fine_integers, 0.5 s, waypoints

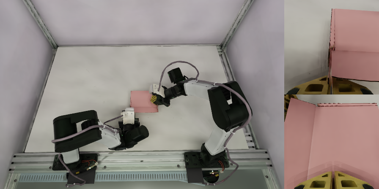R 295 -66 55, -2 76 -65, 100 1 -2, 0. L 232 53 28, 92 -2 -38, 0 -100 5, 0. Camera -112 -5 852, 49 -1 -87, -2 -100 0
29471,-6579,5534,-17042,-16993,-7667,0,23152,5267,2820,25747,449,17189,16

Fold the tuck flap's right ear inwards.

29471,-6580,5529,-17059,-16996,-7653,0,23067,5458,3036,25643,440,17472,0
